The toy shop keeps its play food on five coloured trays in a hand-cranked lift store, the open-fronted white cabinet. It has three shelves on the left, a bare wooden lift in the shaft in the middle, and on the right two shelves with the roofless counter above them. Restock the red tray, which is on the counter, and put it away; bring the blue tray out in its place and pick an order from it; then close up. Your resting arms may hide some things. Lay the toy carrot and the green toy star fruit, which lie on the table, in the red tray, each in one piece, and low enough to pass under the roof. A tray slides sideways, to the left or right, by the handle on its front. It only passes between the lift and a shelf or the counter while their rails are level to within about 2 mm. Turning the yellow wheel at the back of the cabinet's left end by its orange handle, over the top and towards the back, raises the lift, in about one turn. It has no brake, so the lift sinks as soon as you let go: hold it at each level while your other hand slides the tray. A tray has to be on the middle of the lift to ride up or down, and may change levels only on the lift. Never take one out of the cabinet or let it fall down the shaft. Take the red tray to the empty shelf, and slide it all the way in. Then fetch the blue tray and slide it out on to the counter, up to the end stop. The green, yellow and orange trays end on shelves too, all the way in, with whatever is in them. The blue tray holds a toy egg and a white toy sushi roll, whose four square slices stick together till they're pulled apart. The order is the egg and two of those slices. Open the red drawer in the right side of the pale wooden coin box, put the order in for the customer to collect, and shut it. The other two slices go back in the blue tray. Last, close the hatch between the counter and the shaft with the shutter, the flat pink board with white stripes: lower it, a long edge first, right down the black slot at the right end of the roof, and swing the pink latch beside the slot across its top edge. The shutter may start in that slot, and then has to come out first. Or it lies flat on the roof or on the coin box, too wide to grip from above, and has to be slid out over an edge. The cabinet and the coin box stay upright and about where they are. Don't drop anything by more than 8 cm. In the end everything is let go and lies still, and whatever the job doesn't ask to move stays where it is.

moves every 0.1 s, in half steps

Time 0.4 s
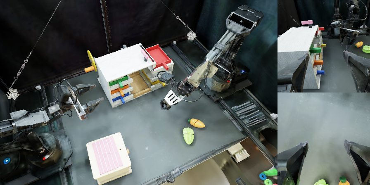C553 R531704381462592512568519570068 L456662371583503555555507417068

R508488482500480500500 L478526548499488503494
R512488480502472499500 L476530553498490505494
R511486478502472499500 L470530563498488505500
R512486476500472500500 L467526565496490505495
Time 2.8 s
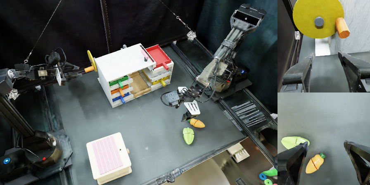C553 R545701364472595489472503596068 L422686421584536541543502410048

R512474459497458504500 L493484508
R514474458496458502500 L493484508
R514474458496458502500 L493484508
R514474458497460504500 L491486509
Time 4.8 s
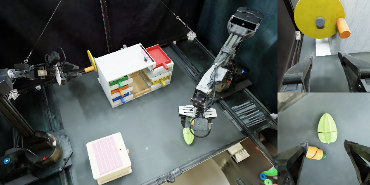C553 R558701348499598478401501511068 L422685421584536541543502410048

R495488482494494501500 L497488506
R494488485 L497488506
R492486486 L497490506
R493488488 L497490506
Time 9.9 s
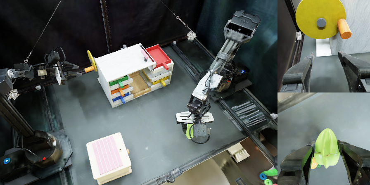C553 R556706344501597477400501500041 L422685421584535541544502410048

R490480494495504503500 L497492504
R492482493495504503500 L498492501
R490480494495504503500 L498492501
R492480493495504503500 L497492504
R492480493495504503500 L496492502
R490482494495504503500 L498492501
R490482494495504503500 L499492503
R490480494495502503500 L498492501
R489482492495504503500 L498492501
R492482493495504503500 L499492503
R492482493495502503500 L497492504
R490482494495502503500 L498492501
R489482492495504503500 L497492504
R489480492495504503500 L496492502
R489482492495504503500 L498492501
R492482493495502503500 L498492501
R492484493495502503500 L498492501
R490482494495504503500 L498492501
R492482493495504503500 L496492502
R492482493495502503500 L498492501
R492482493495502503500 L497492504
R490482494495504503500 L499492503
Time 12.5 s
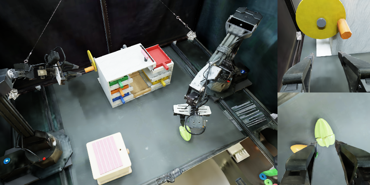C553 R552700351499597476400501508031 L422685421584535541544502410048

R500500500500500500504 L497492504
R500500500500500500504 L498492501
R500498500500500500504 L498492501
R495492503498502501504 L498492501
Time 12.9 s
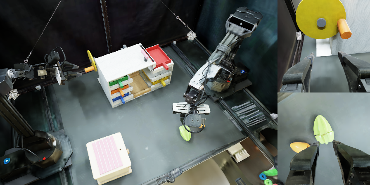C553 R552700352500597477400502508022 L422685421584535541544502410048

R496492502498502501504 L498492501
R496492502498502501504 L498492501
R496494500498502501504 L499492503
R496494500498502501504 L499492503
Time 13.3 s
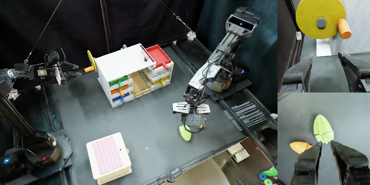C553 R552701352500597477400502508014 L422685421584535541544502410048

R496492500496504502504 L498492501
R496492500498504501504 L498492501
R496492500496502502504 L498492501
R497494499498502501504 L498492501
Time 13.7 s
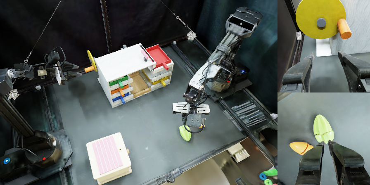C553 R552701352500597477400501508005 L422685421584535541544502410048

R496492500497504499504 L497492504
R496492500496502502504 L499494503
R497494499498502501504 L499496503
R496492500498502501504 L498496501
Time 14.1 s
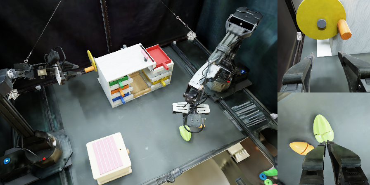C553 R552701352500597477400502508000 L422685422584535542544502410048

R496494500 L498496501
R496492497
R495492498 L498496501
R495494498
R497498495496498502540 L506482486
R498506492496492502540 L512468471
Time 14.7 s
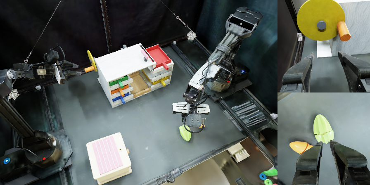C553 R551701352500597477400501506022 L422682421584535543544503410048

R499510489496488502540 L518462461499498498500
R501514488497486499537 L519464456
R503516489499486498524 L519468456
R503516489497486499510 L522468456
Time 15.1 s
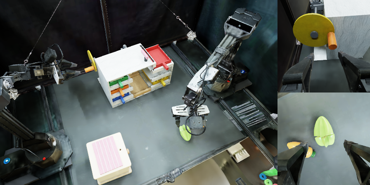C553 R552704351502597476400502497068 L424675415583534544546502411048

R501514488496488502500 L520484469
R501514486496488502500 L513498482
R504524486497490499500 L506508490
R508536489499492498500 L507510492
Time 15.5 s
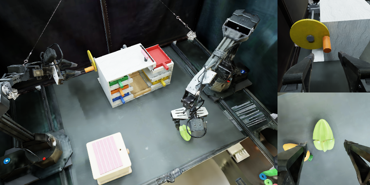C553 R552707349503597475401501489068 L425672412583534544546503411048

R508544489 L505508493
R509548491 L507508492
R509546491 L506508494
R508544494 L506510494
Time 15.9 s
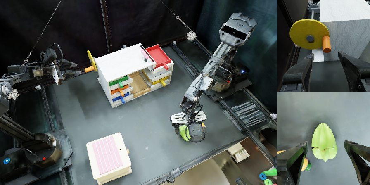C553 R552715348504597475401501488068 L425672412583534544546503411048

R506526494500502500494 L506508494
R507512496500502500494 L506508494
R508504498501500497487 L506508494
R507502501499500498487 L507508492
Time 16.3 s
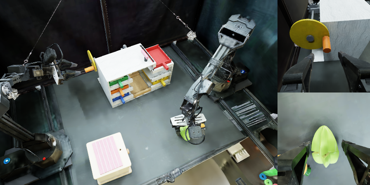C553 R552718347504597476401501488055 L425672412583534544546503411048

R504500500499500498487 L506508494
R504500500500502500487 L504508495
R503498501500502500487 L504508495
R504498498500500500487 L506508494
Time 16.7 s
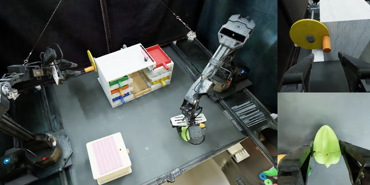C553 R553718347504597476401501487045 L425672412583534544546503411048

R503500501500502500487 L506510494
R504500500500500500494 L506508494
R504500500499500498494 L506510494
R504498498499500498494 L506510494
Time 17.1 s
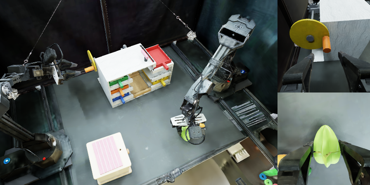C553 R553718347504597476401501487044 L425672412583534544546503411048

R504498498500502500504 L506508494
L504508495
L503506496
R504500500 L501506497
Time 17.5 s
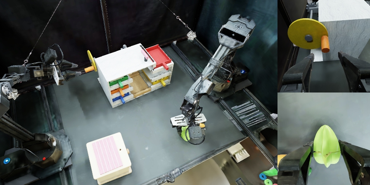C553 R553718347504597476401501488044 L426673412583534543545502411048

L502504499
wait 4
R501480502
R498464501
R496454502496500502500
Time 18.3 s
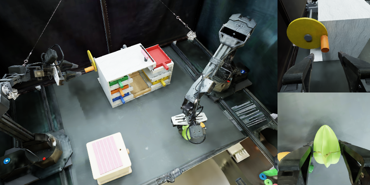C553 R554716348505597477401502488045 L426673412583535543545502411048

R492460498
R489464497
R487466498
R485466497
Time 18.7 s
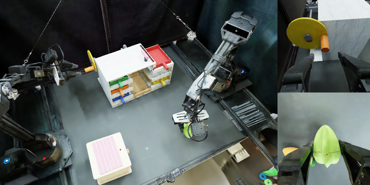C553 R554712349505597477401502487045 L426673412583535543545502411048

R483468498
R485468497
R482468496495502503500
R481468499496504505500
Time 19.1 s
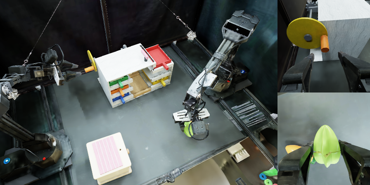C553 R554709349505597477401502487045 L426673412583535543545502411048

R482470496496504505500
R484476495
R484482495
R485484497
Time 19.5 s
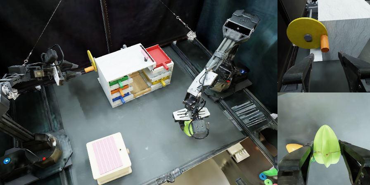C553 R554708349505597477401502487045 L426673412583535543545502411048

R484484495
R484484495
R484484495
R485484497
R484484495
R486486494
R484484495
R486484494
R484484495
R484484495
R486484494
R484484495
R486486496
R486484494
R484484495
R484484495
R486486496
R486486496
R486486496
R484484495
R486484494
R486486496
R486488496
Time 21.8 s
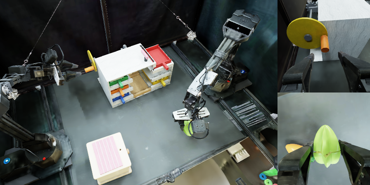C553 R554707349504597476401501487045 L426673412583535543545502411048

R489490497
R489490497
R490492498
R490490498
R481476524498508501500
R474462548499516498500
R468452567501522497500
R479470550501516497500
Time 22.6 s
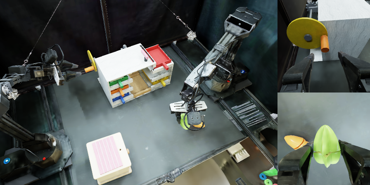C553 R550701355503597475400502496045 L426673412583535543545502411048

R479464563502518499500
R474454582504524498500
R464438603504532498500
R459436610502534499500
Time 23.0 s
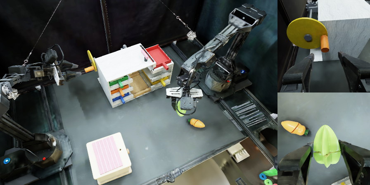C553 R545692369500597477401502510045 L426673412583535543545502411048

R462434607503534501500
R463430606504534503500
R464428603502534504500
R463426604500534504500
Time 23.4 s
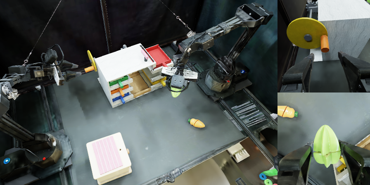C553 R539681387495598479405501530045 L426673412583535543545502411048

R463428606501534502500
R464430607501534502500
R469440596502530504500
R473448585502526504500
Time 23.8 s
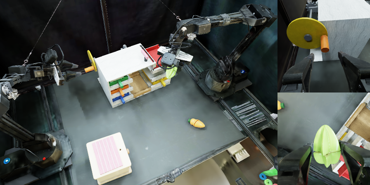C553 R534670405490598482413501549045 L426673412583535543545502411048

R474452575500524504500
R482468551499514503500
R481472553499516503500
R477470560501518502500
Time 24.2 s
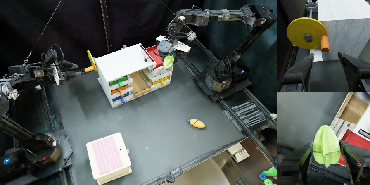C553 R531665415487598483419499558045 L426673412583535543545502411048

R472466574501522502500
R470472580501524502500
R469476582499524503500
R470478584499524503500
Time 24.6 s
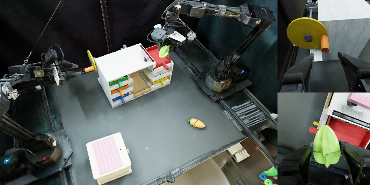C553 R527660428483598486428498570045 L426673412583535543545502411048

R480484556498516501500
R478492557498518501500
R473494560498518501500
R473496569498520501500
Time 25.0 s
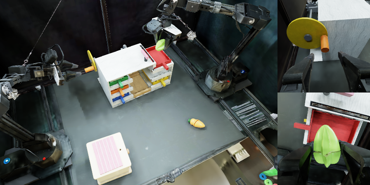C553 R524658438482597487436498577045 L426673412583535543545502411048

R479496559496518502500
R481502544496516502500
R483508536496516500500
R484508534496514500500
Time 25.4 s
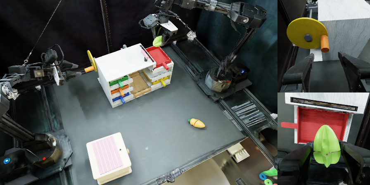C553 R522659444481597487444500583045 L426673412583535543545502411048

R486508530496512500500
R486506525496510502500
R489506522496510502500
R488504520496510502500
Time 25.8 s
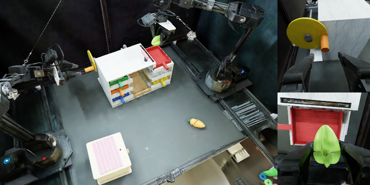C553 R521661448480597487448501585044 L426673412583535543545502411048

R488504520497508499500
R487504523498508501500
R492502518498506501500
R493498513
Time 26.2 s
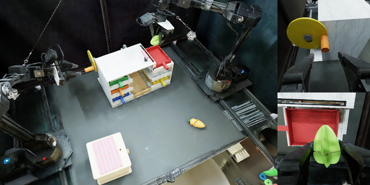C553 R520662449480597486451502587044 L426673412583535543545502411048

R493498508
R493498508
R493500508
R495496507
R495498507
R495498507
R493496508
R495498507
R495498507
R495498507
R495498507
R495498507
R495498507
R495498507
R495498507
R495498507
R495500507
R495496507
R495498507
R495498507
R496498509
R495498507
R495496507
R495498507
R491514500498518501500
R488528495500532500500
R489540492500536500500
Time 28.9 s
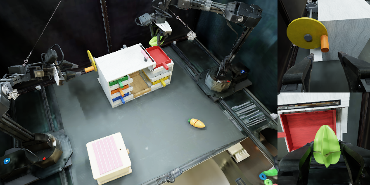C553 R519665450478597489463502593044 L426673412583535543545502411048

R488538486501534502500
R493534490501524502500
R497534495503512501500
R499532498
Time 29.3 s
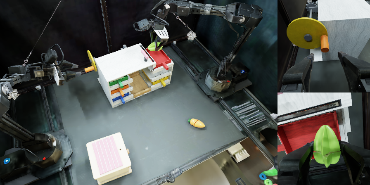C553 R517671448477597493476501597044 L426673412583535543545502411048

R501532497
R500530500
R500532500
R500520500500500500514
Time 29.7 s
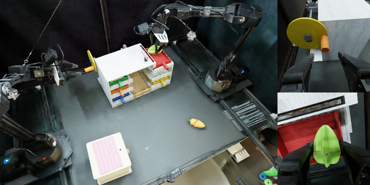C553 R518676448476597494477501597046 L426673412583535543545502411048

R499512498497500499509
R500508500
R501508506
R501508506
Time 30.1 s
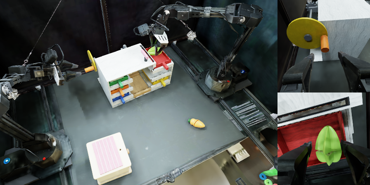C553 R517676447476597493476501597054 L426673412583535543545502411048

R501508506
R499478507
R498448508500500500500
R496424509
R496416509
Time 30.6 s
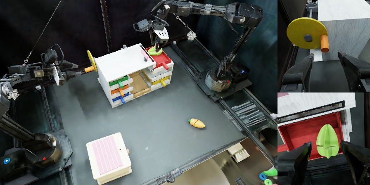C553 R517669447478597492475502597054 L426673412583535543545502411048

R498440510
R498466510
R498486510
R498488510
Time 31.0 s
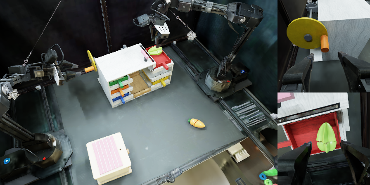C553 R517664447478597493475502597054 L426673412583535543545502411048

R497492506
R497492506
R497492506
R497494504
R497496504
R497496504
R498494505
R497494504
R498496505
R500496504
R497498504
R498496505
R497494504
R498496505
R497496504
R500496504
R497496504
R499498503
R497496504
R498496505
R497494504
R512490480501486502500 L520510512498498501500
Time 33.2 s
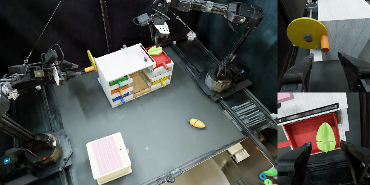C553 R518663447477597493475501597054 L426674412583535543546502411048

R527486456501470502500 L541522526
R534486441501460502500 L551524527
R536492431501456502500 L546516527
R536496431501456502500 L536510526
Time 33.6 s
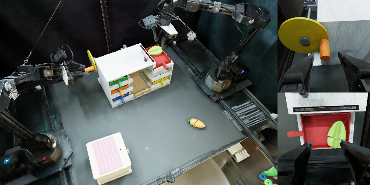C553 R523659439476597489454499589054 L434678415583536543546500411048

R535500434501456502500 L530504527
R535506434500454500500 L517498518504498503494
R535510434502454499500 L508494511503500501494
R533516435502456499500 L502492508504500500487
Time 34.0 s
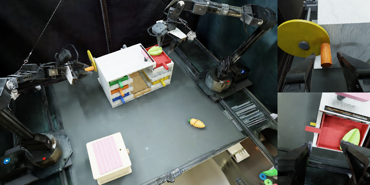C553 R529658428478596485432496573054 L437679417583536543546500411041

R533518435502454499500 L499492507504500500487
R533522435502454499504 L501492506504500500487
R534524436501456497500 L500494504503500501487
R534530436501454497500 L500494504503500501487
